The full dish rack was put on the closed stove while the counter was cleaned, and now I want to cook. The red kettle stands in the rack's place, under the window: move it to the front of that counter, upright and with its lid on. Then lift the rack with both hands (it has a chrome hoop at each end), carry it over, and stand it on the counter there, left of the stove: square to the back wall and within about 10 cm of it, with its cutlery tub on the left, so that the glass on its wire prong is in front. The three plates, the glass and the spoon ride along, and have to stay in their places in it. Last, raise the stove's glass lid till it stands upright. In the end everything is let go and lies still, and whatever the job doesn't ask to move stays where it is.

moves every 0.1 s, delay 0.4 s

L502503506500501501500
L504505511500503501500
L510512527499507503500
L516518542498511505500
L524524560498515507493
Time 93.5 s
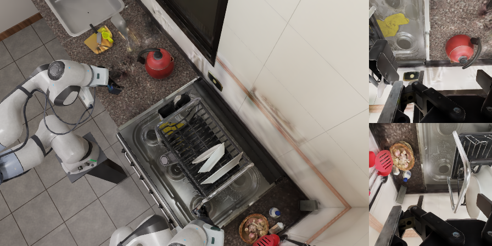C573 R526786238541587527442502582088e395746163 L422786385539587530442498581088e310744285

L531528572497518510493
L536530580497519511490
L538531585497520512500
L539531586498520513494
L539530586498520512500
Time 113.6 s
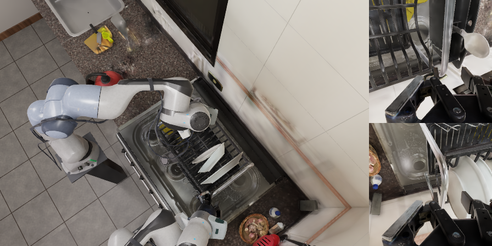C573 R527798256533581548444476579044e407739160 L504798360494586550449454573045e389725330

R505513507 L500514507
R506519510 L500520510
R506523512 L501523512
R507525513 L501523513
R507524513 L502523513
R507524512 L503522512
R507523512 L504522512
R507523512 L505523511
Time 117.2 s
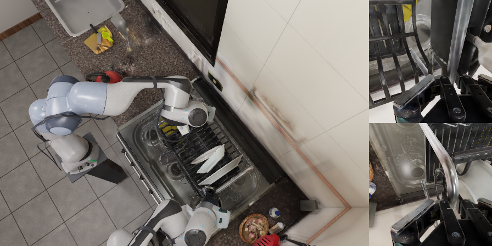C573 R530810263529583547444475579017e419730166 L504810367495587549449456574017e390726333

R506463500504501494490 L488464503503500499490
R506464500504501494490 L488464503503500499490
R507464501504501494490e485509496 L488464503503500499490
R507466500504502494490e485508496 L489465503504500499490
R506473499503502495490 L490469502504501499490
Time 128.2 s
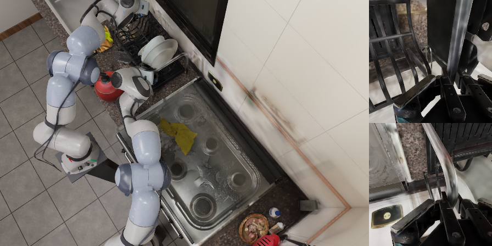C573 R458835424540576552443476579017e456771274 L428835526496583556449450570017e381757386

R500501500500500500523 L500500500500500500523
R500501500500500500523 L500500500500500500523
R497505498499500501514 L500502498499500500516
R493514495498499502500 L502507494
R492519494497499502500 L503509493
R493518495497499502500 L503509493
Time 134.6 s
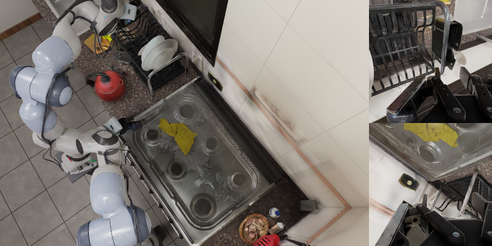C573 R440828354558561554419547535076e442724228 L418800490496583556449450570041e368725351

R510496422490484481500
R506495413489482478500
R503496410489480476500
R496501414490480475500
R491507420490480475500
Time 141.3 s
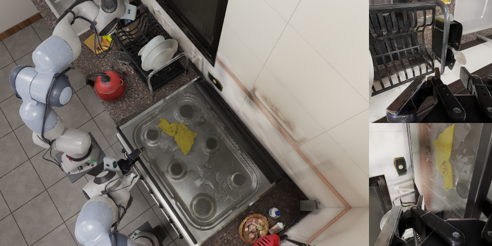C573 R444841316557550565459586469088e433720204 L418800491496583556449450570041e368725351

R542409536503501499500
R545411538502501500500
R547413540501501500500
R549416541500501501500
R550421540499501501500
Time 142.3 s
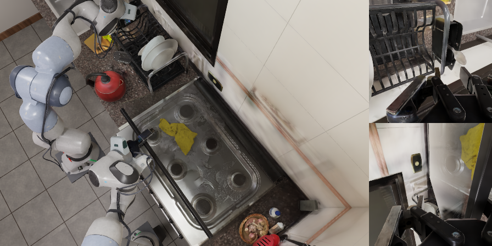C573 R459804328550560562450579464088e433721183 L418800491496583556449450570041e368725351

R552452539493501503494
R553454540493501503494
R554456541492500504480
R556460543492500505486
R558463544491500505468
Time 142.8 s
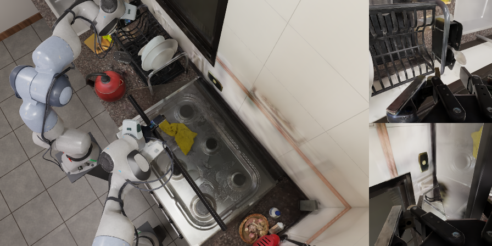C573 R472784338543568559442571461088e440720186 L418800491496583556449450570041e368725351

R561467546490500505482
R561472547490500505469
R563476548490500505485
R564481549490500504483
R564484550490499503495
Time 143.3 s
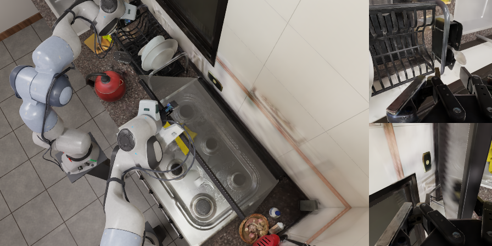C573 R486769347534577554434561456052e446719196 L418800491496583556449450570041e368725351

R564489550491499502500
R564492550492499501500
R563497549493500499500
R561500547494500497500
R559505544495500496500
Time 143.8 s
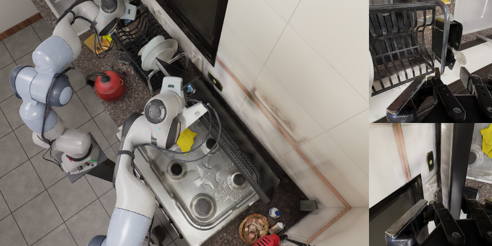C573 R502758359525584549428550452033e451720214 L418800491496583556449450570041e368725351

R556507540496499496500
R554510537496499495508
R553511535497499494508
R551512533498499494516
R549514533499499493509
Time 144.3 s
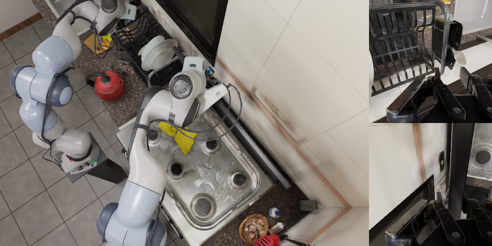C573 R519754373525584548427549452033e456727234 L418800491496583556449450570041e368725351

R544515529499499494513
R539516525499499494506
R531516519498498495507
R524516514498498495500
R517516509497498497500
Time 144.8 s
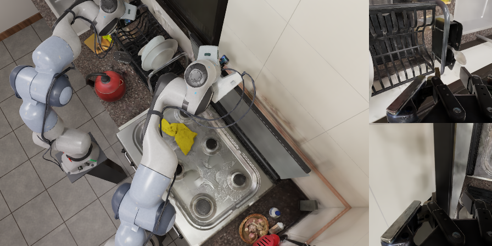C573 R534752384531581550430555454049e463737247 L418800491496583556449450570041e368725351

R512515505496498498500
R508515503495498499500
R507516501495498499500
R506516501495498499500
R505517500495498499500
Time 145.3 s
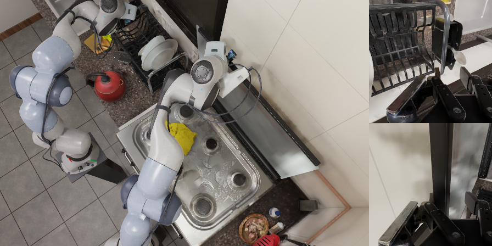C573 R541753388534578552433559456056e467743253 L418800491496583556449450570041e368725351

R505517500495498499500
R505517500495498500500
R504517499495499500500
R503517499496500501500
R502517499496500501500
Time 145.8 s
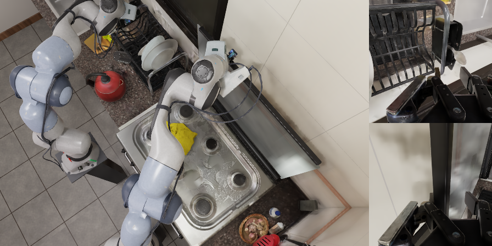C573 R541752389535577553434560455056e468744254 L418800491496583556449450570041e368725351

R502517498496500501500
R502517498496500501500
R502515498496500500500
R503513498497500499500
R504510497499500497508
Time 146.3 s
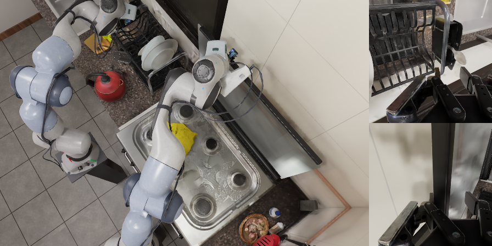C573 R542752389535577553434560455056e468745254 L418800491496583556449450570041e368725351

R505506496500500495508
R505502494502500493516
R504497490502500491509
R500495485502500490517
R497494481502500490509
R492497474501501491514
R489499468500502492506
R483502458500503494507
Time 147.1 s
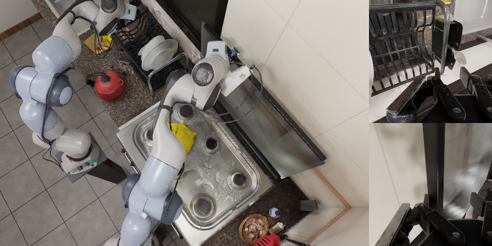C573 R544751392539571558439567459073e467742252 L418800491496583556449450570041e368725351

R477504451500503496500
R470505442499502497500
R464507436499502498500
R463508435
R462510436
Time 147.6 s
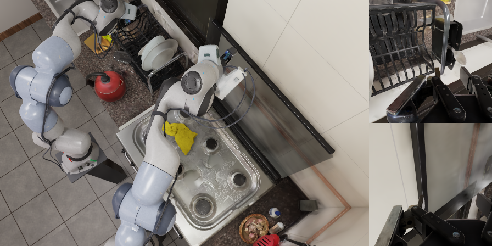C573 R539746386544566560445573460088e461733242 L418800491496583556449450570041e368725351

R468511444
R474512453
R484512466
R492512477
R498512485
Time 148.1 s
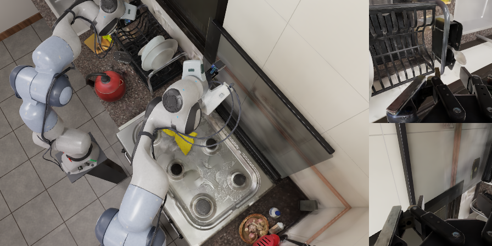C573 R525744369546566559445574460088e454723224 L418800491496583556449450570041e368725351

R502511490
R503509492
R503508493
R503507493
R503506493
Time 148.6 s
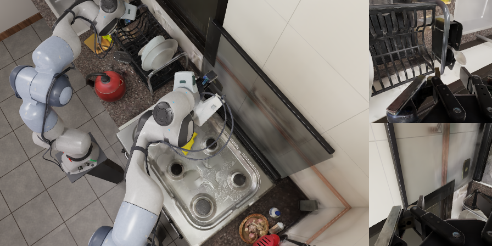C573 R520746362545567559445573460088e452720214 L418800491496583556449450570041e368725351

R503506493
R502504493
R502501494
R502499496
R501499499
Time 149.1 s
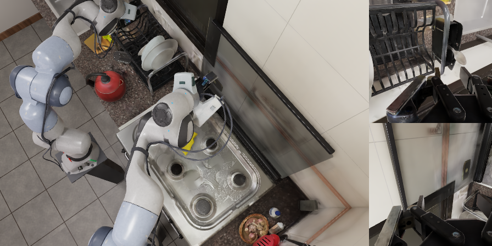C573 R521747362546566559445574460088e452720213 L418800491496583555449451570041e368725351

hold
R500500503
R500500503
R501500503
R501500502
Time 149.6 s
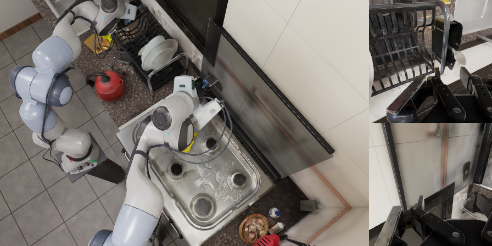C573 R521747360547566559445574461088e451720211 L418800491496583556449451570041e368725351

R502500502
R501500502
R501500502
R501500502
R501500502
R501500502
R501500502
R501500502
R501499502
R501499502
R501498502
R501498501
